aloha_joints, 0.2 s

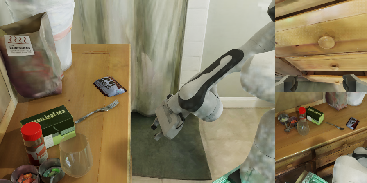R joints -66 77 38 -136 -33 181 -24, 414 75 -155, 16 70 -70, 85 -45 -26, 62. Camera -307 657 757, 65 -45 -61, -57 -82 0
[-1.148, 1.345, 0.655, -2.375, -0.575, 3.152, -0.426, 0.79]

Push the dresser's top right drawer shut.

done
